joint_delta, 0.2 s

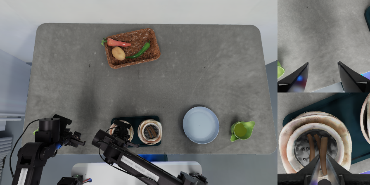R joints 61 124 112 -75 10 82, 226 66 86, 15 -5 -99, -34 -94 -1, 9. L joints -3 76 67 -70 3 17, 251 280 144, 16 -7 -98, -35 -94 0, 44. Camera 303 -6 853, 18 -1 -98, -1 -100 1

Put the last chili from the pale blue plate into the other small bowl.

R500499493504511503494 L500500500500500500501
